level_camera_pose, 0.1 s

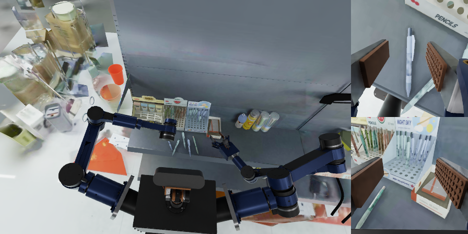R 271 1124 584, -42 26 87, 90 1 43, 59. L -32 1195 629, -8 95 30, 94 -3 33, 43. Camera 1272, 2 84 54, 100 -2 0
R568781396458526587590501543059 L492799407492595530594497533043

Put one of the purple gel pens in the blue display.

R568781396458526587590501543060 L493802407491598520593500538045
